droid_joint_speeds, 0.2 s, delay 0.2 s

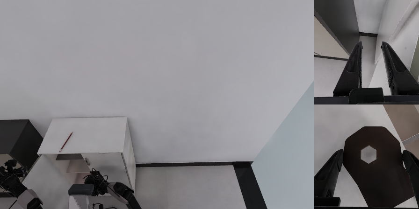R joints 64 110 -70 0 -35 -124, 290 26 237, 71 33 -62, -1 89 45, 77. L joints 60 81 -113 72 -45 31, 258 455 469, 80 12 -58, 15 -99 0, 25. Camera -334 -432 1701, 69 -1 -73, -1 -100 0

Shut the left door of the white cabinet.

[0.00, 0.00, 0.00, 0.00, 0.00, 0.00, 0.66, -0.24, -0.33, 0.13, 0.13, 0.14, -0.04, 0.76]
